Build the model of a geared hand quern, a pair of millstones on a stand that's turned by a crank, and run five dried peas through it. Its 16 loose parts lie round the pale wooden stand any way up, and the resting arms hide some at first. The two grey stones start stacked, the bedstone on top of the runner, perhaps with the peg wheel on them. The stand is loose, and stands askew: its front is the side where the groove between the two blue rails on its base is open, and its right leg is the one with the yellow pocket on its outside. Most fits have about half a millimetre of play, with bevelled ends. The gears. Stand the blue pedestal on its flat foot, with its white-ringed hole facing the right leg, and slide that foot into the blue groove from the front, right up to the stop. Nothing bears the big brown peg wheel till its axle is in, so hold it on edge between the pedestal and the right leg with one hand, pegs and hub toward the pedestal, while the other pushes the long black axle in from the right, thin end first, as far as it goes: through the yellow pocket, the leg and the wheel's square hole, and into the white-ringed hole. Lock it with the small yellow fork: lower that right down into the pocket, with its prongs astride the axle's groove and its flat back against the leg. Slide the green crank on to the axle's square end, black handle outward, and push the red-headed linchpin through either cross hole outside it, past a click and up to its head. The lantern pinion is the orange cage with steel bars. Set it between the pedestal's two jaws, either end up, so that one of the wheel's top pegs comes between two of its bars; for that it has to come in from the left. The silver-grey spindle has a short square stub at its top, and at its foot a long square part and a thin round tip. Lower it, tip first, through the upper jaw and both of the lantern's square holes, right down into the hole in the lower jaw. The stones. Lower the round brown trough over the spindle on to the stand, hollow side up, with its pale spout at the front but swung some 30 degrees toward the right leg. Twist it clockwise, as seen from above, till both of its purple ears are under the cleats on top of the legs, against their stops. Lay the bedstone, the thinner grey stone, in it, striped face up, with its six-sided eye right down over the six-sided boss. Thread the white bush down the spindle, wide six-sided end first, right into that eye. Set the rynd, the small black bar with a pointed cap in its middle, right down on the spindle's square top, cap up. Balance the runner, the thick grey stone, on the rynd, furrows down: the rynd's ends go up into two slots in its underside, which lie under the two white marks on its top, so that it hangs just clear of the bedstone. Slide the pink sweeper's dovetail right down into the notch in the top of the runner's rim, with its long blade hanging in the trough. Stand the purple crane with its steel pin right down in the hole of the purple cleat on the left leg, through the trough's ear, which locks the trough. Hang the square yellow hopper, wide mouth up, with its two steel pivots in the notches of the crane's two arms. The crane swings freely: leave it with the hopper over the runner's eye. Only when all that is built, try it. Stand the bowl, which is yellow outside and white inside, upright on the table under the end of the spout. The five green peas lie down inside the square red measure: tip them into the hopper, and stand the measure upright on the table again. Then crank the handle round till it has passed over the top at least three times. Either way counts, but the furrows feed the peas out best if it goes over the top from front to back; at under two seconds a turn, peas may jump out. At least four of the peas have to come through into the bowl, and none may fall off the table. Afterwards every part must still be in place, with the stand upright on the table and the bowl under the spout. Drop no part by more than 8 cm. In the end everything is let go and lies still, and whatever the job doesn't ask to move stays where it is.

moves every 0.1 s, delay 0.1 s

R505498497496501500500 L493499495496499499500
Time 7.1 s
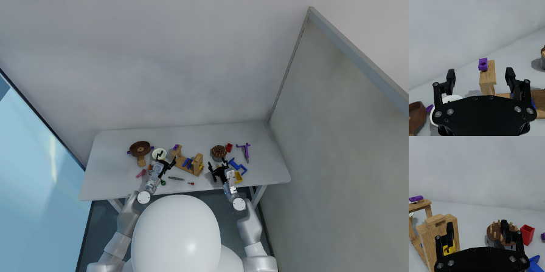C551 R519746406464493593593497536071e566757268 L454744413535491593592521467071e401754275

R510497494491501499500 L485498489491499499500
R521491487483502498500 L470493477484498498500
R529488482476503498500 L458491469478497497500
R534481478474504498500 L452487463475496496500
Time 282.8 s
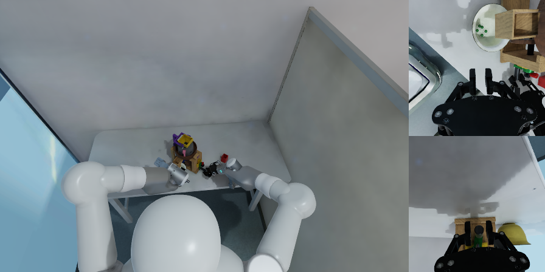C551 R504779408446576535447501415025e581690328 L469755386492589545552465578013e420648322

hold
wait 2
R501498499
R503496498
R508489495
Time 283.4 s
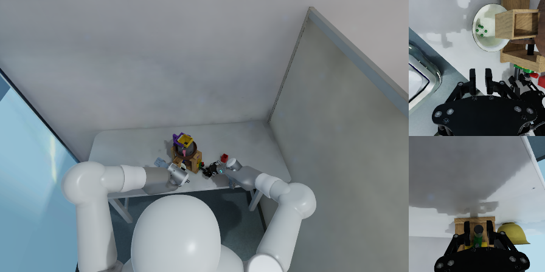C551 R505779407445576535447501415025e582689327 L469755386492589545552465578013e420648322

R512484492
R514479491
R515477489
R511482492
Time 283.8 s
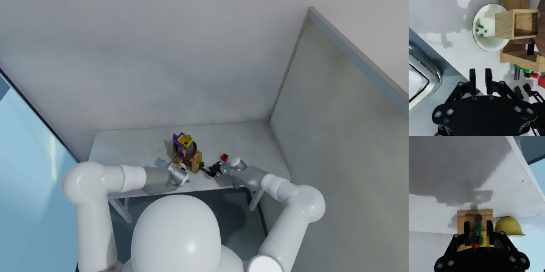C551 R511770404446576535447501415025e588685323 L469755386492589545552465578013e420648322

R507487494
R503494496
R501498499
hold
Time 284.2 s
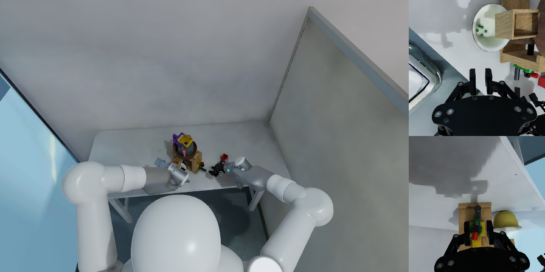C551 R513768403446576535447501415025e590683321 L469755386492589545552465578013e420648322

hold
hold
hold
hold
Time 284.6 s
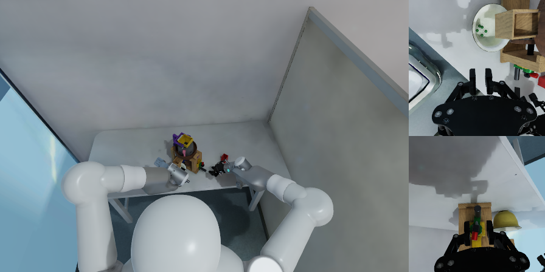C551 R513768403446576535447501415025e590683321 L469755386492589545552465578013e420648322

hold
hold
hold
hold
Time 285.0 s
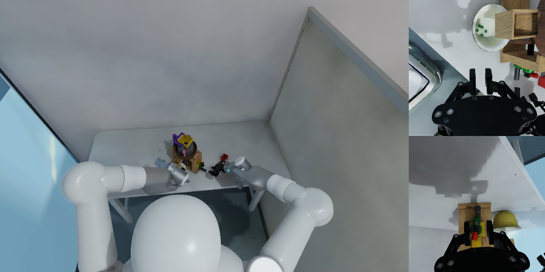C551 R513768403446576535447501415025e590683321 L469755386492589545552465578013e420648322

hold
hold
hold
hold
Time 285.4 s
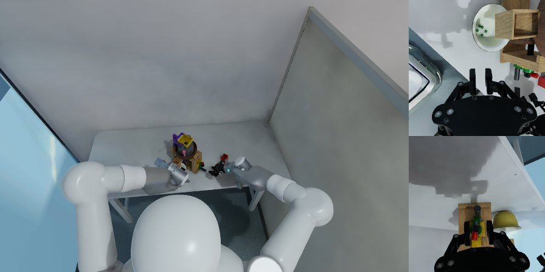C551 R513768403446576535447501415025e590683321 L469755386492589545552465578013e420648322

done
